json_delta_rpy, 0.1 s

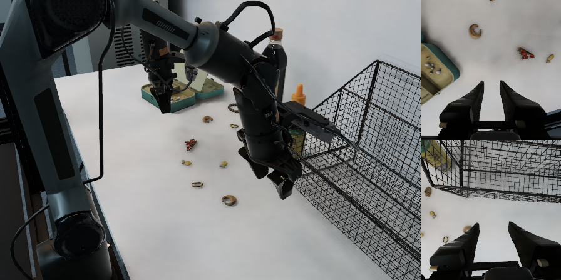R 328 -298 94, 28 0 -96, 6 -100 1, 59. L 283 106 70, 6 -6 -100, -38 -92 3, 29. Camera -8 -715 507, 38 76 -53, 89 -45 0

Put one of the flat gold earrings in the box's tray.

{"right": {"position": {"x": -0.9, "y": -9.8, "z": 0.0}, "rotation": {"roll": 0.0, "pitch": 0.3, "yaw": -1.8}, "grip": 0.60}, "left": {"position": {"x": -1.9, "y": -14.5, "z": -1.7}, "rotation": {"roll": 0.3, "pitch": 0.3, "yaw": -2.3}, "grip": 0.31}}
